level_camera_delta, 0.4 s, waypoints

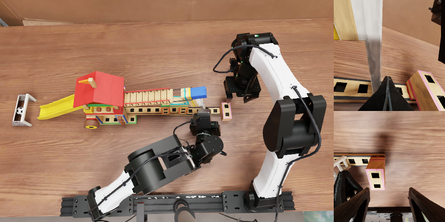R 241 763 315, 2 97 -24, 100 -1 2, 53. L 146 820 294, 18 20 96, 94 -32 -11, 0. Camera 872, -1 94 34, 100 1 0

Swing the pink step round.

R475513499499501501502
